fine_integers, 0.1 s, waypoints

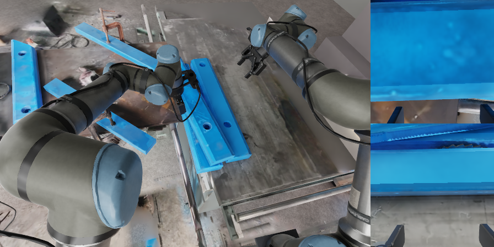R 762 -441 144, -3 46 -89, 100 6 0, 87. L 648 -115 65, 3 -21 -98, -98 -18 1, 87. Camera 94 30 799, 52 -18 -84, -19 -98 9
76175,-44116,14383,-18904,-20010,-4673,8718,64766,-11496,6471,23027,-19099,2406,8739

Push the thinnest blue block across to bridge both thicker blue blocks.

76221,-44122,14422,-18917,-20023,-4663,8724,64903,-12426,6215,23038,-19083,2386,8760
